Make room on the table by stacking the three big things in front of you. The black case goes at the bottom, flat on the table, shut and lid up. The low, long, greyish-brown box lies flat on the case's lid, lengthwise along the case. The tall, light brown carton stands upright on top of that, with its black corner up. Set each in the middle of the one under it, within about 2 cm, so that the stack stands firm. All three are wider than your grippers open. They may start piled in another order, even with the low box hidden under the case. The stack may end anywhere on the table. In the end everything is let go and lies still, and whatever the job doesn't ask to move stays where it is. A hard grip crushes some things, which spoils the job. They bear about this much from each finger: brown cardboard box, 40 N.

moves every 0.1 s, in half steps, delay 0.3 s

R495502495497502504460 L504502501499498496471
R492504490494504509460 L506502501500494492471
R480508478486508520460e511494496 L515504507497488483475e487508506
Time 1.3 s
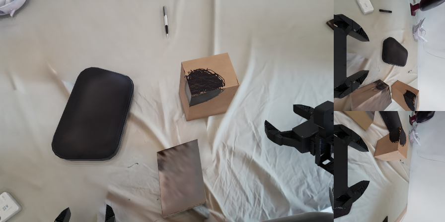C566 R577686330463557573589500545095e592642201 L447692271496561579600499505095e460620145

R473512470481510527460e511494494 L521506510497482475486e486512510
R470514464477510526460 L528506513497484473500
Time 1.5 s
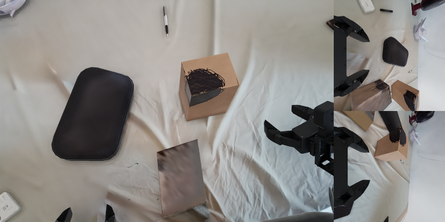C566 R576687330462557573590503544084e592642201 L448693271497562578600497506086e460620145

R470514464476512528460 L526508511495482471500
R469510470480512529470e487502495 L526506511495480471500e510516512
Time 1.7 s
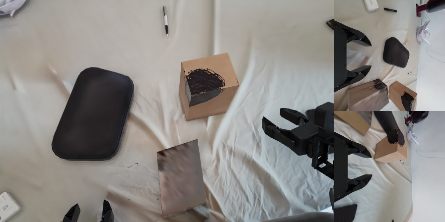C566 R574688327459558571590513541055e592642201 L449693271497563577599490512068e460621146

R471510470480512529483e495498495 L520504512497480473500e498514512
R476516463477512526493 L525510509495482473500
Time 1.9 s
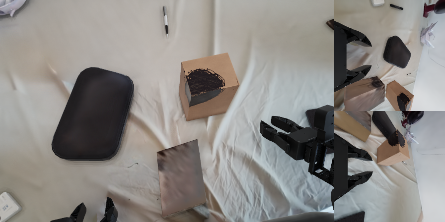C566 R570690323456560567590526536031e591642200 L452694272499565576596480518066e461622147

R474518465476512528500 L525512509495482473500
R471512470478512528500 L521508510495480473500e508514514
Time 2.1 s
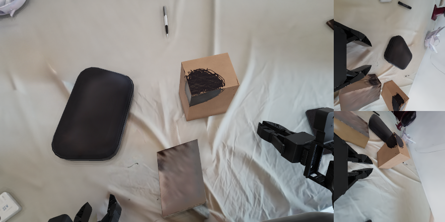C566 R566690320452559565588538530011e589642200 L455695273500566575592470526066e463624148

R473514469478514528500e507494493 L521510510495480473500e494512511
R474516465476514528500e512492488 L524510511495482473500
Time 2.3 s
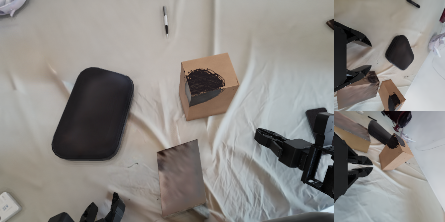C566 R564693316449560561584549523006e587642199 L458696274503567574586461532066e464625149

R477524459476512528500 L527510509495480471500
R475520463476512528500 L522510510495480473500e506510509
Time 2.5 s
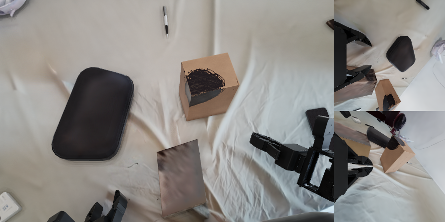C566 R560693313445559559579559515005e586643199 L460697275504569573579454540066e466627151

R473520462476512528500 L519512508495480473500e490510508
R473520462476512528500 L525510509495482473500
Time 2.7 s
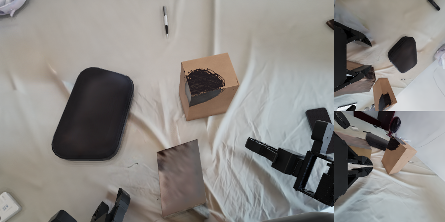C566 R557694310441557557573568507005e587642198 L463698276506569572571446545066e467628152

R473522460476512528500 L527510507495482473500
R471522462476512528500 L526510511495482471500e500508508
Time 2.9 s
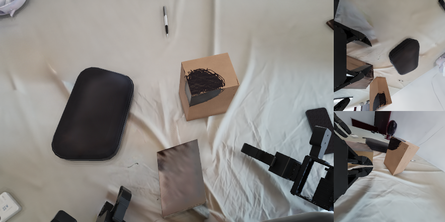C566 R553696306437555555565576498005e587641197 L465699277508570571562440552066e469629153

R469520461476512530500e510490488 L523512508495480471500e489508506
R469520460476512530500e510490488 L525512509495482473500
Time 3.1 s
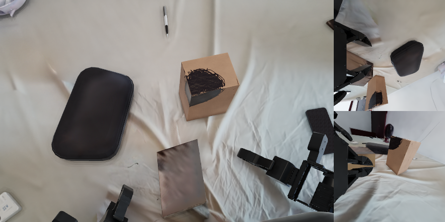C566 R551697302434553554557582489005e587641196 L467700277510570570552436556066e469630154

R469524458474510528500 L529512508495482473500
R467522459474510528500 L527510509495480473500e500506508
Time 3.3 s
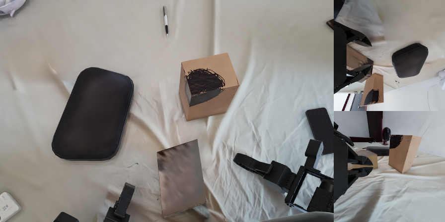C566 R547699299431550553547586480005e587640195 L470700278513570570540432561066e470631155

R470516466479510527500e508492491 L525510507495482475500e489506504
R480514476486506518500e522490492 L520506504497490483500
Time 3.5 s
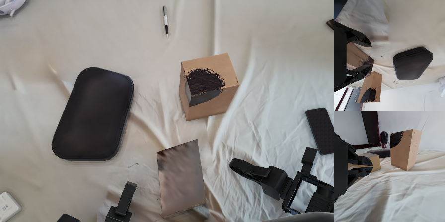C566 R544700295428546551536589471005e588639194 L472702279515570570529429564066e471632156

R484514477487504514500 L515506505499492486500
R483510481487506514500 L513506505499492486500e479506502
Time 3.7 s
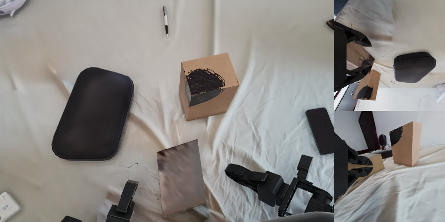C566 R541702292425543551526589463005e587639193 L474703280517569570517428567066e471632156

R484510479488506512500e522490494 L511506504498492487500e467506500
R485508483492504511500e537486497 L512504502498494491500
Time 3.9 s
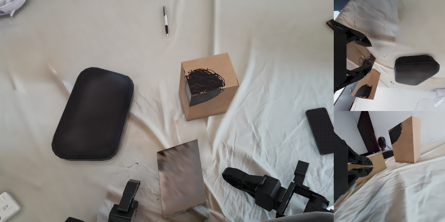C566 R539703290424541550520589458005e589638192 L476703280519569570511428568066e470632157

R488510479492500509500 L512502502498496491500
R490506486495500507500 L507502503499496494500e467504502
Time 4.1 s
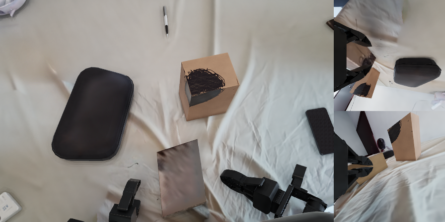C566 R538703289423539551514588454005e589638192 L477704281519568570505428569066e469633157

R494504491495502505500 L506502503499496494500e457504502
R490504490493502507500e534488502 L512502502497498493500
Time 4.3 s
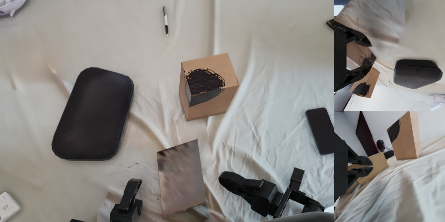C566 R537704287423538551511587452005e593636191 L478704281520568570501428570066e467633157

R488506488492502509500e544486504 L512502502498496491500
R491508484495500505500 L506502501499496494500e481502503
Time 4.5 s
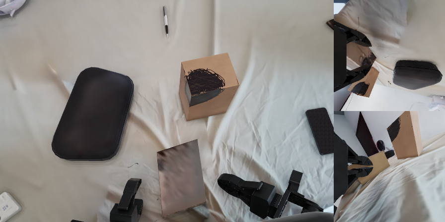C566 R536704286422537551509586450005e594636192 L478704281520568570498428570066e465633157

R494504491 Le477502502
hold
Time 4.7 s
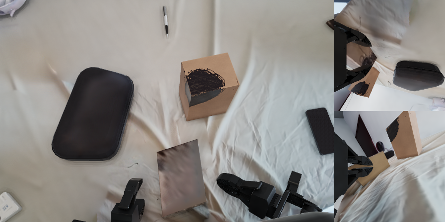C566 R536704286422536551506586449005e596635192 L479704281521568570496429570066e462634157

L504500503
hold
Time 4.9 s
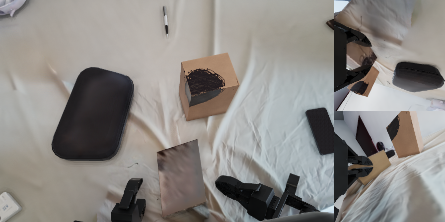C566 R535705285421535550504585447005e598635192 L479704281522568570493430571066e461634157

hold
hold
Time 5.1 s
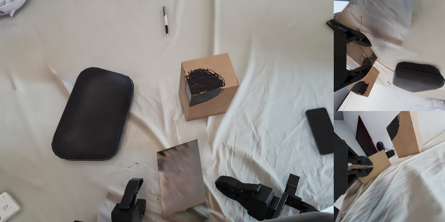C566 R535705285421535550504585447005e598635192 L480705281522568570494429571066e460634157

hold
hold
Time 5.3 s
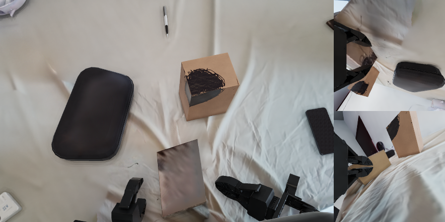C566 R535705285421535550504585447005e598635192 L480704282522568570494429571066e461634158

R497506507 L505508507
R491512517 L509516516
R478518530e518514536 L519524528e478524532
R470524539e520518545 L526530535e472530541
R458518527 L541526532
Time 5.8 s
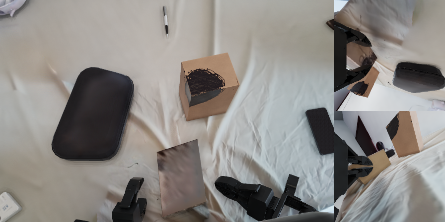C566 R534706285421535550504585447005e598635193 L480706282522568570494430571066e460635159

R454512520 L548518525
R468506510 L534508513e488514522
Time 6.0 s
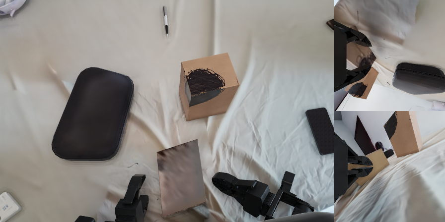C566 R532708289422536551504585447005e599637196 L482709285521568570493430571066e459637162

R477500504e519500516 L524502504e471508515
R480500500e526496513 L524498502502504500500
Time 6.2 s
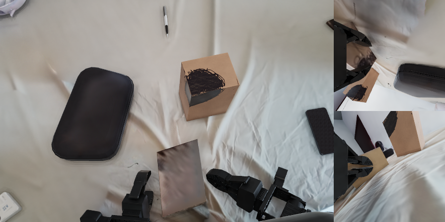C566 R528710291421535551504585447005e599639199 L486711288522568570494430571066e458640165

R475494491502494502500 L530496502
R478492490499494504500 L527496499501504496500
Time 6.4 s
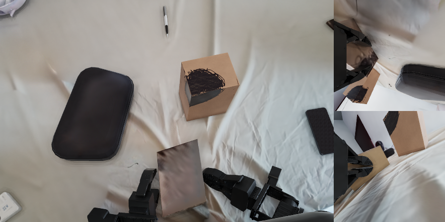C566 R525710292422535551503585447005e598639200 L489712289521568570493430571066e458641167

R481490490 L525492497499504496500e474504509
R481486490e517494505 L521490498e468504510
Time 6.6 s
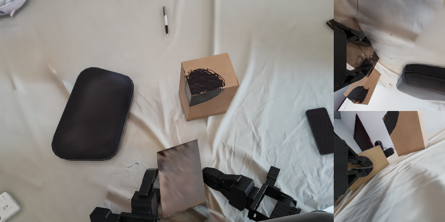C566 R524711292422536551504585447005e601639201 L490712289522568570494429570066e456642168

R483470491e524488501 L523472498501506496500
R483454491 L523458498501504496500
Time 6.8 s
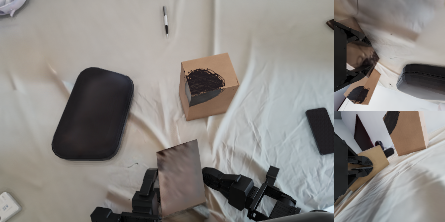C566 R524711292422536551504585447005e601639202 L491712289521568570494429571066e456642169

R481466490 L521468498
R483482491 L523484496e494498499
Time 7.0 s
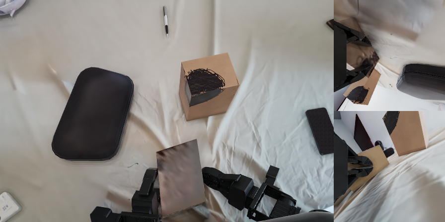C566 R524710293422536551504584446005e603638202 L491711290522568570494430571066e452642170

R486492489 L523494494501504496500e494500501
R485492491 L525494497501504496500
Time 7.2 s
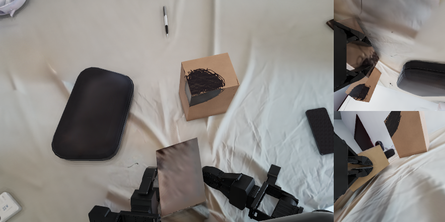C566 R524706293422536551504584446005e604637201 L490708290521568570494430571066e452642169

R485490491 L525494499501504494500
R485490491 L523494498501504494500
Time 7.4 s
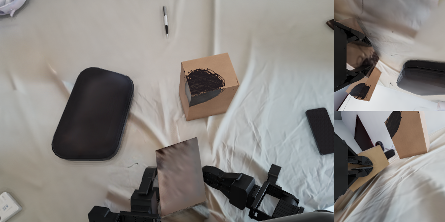C566 R524706292421536551504584446005e604637201 L490707290521568570494430571066e451641169

R485490491 L523494498501504496500
R483492491 L523494498
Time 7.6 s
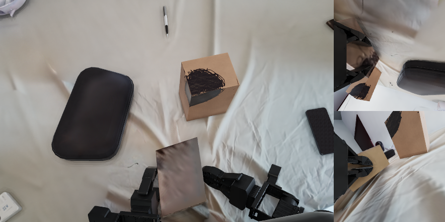C566 R524706292422536551504584446005e604637201 L490707289521568570494430571066e451641169

R483492491 L523494498
R476486496 L516488503
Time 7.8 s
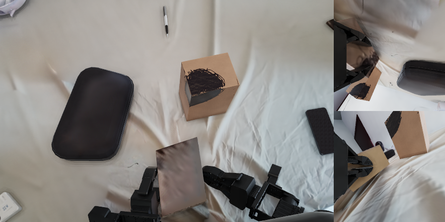C566 R524706292422536551504584446005e604637201 L490707289521568570494429571066e451641169

R469480502 L508484510
R452466517502498502500 L489470526501506496500
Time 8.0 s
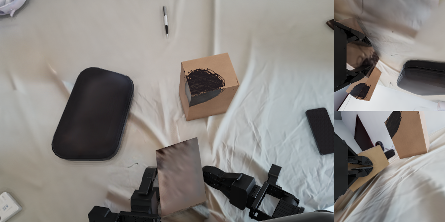C566 R524706292422536551504584446005e604637201 L490707290521568570494429571066e451642169

R438454527503500505500 L476460538503508496500
R446458518503500507500e497508514 L484464532505506497500
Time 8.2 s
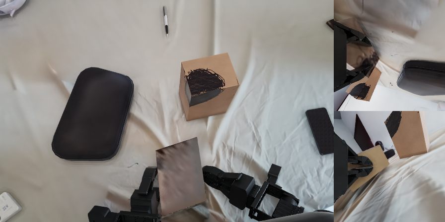C566 R523706293422536551504584446005e604637201 L490707290521569570494430571066e450642170

R448460517501500504500e501508516 L484468532503508496500e467504524
R439458519502500502500 L477464534501510496500e460504531
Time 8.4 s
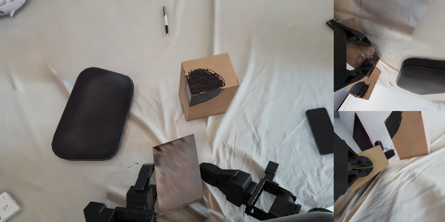C566 R520704296423537551504584446005e602638201 L487704293523569569495430571066e448642171

R430446527503500505500 L467454547502510498500
R434448528503502505500 L469456545502510498500
